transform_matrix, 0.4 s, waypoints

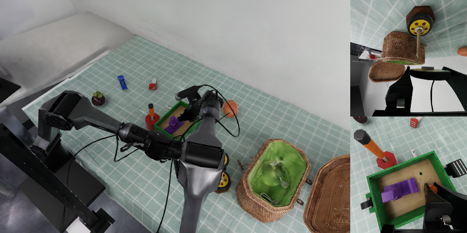R 426 -22 99, 19 46 -86, 93 -37 1, 16. L 292 -221 157, 58 -61 -54, 70 72 -6, 76. Camera -67 -331 826, 49 38 -79, 61 -79 -1
right matrix: 0.319 0.928 0.192 0.426 0.804 -0.372 0.465 -0.022 0.503 0.006 -0.864 0.099; gripper: 0.016
left matrix: -0.422 0.696 0.581 0.292 0.342 0.716 -0.609 -0.221 -0.839 -0.058 -0.540 0.157; gripper: 0.076

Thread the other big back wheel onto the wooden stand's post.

right matrix: 0.318 0.929 0.191 0.426 0.804 -0.371 0.464 -0.022 0.502 0.006 -0.865 0.099; gripper: 0.007
left matrix: -0.322 0.759 0.565 0.297 0.387 0.651 -0.654 -0.248 -0.864 0.008 -0.503 0.152; gripper: 0.065
